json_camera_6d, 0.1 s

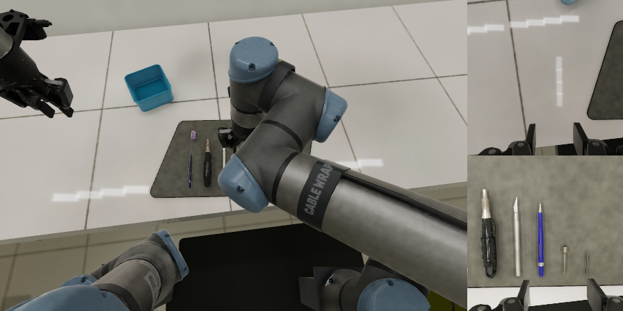R 35 -17 643, 2 43 90, 100 -2 -1, 60. L -392 -99 537, 1 43 90, 100 -2 -1, 40. Camera 748, -1 -43 -90
{"right": {"position": [0.035, -0.017, 0.643], "rotation": [-0.015, -0.905, 0.426, 1.000, -0.021, -0.010], "gripper": 0.060}, "left": {"position": [-0.392, -0.099, 0.537], "rotation": [-0.013, -0.903, 0.430, 1.000, -0.018, -0.007], "gripper": 0.040}}

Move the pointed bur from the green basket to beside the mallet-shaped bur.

{"right": {"position": [-0.015, -0.050, 0.596], "rotation": [-0.014, -0.905, 0.426, 1.000, -0.020, -0.010], "gripper": 0.060}, "left": {"position": [-0.392, -0.099, 0.537], "rotation": [-0.013, -0.903, 0.430, 1.000, -0.017, -0.007], "gripper": 0.040}}
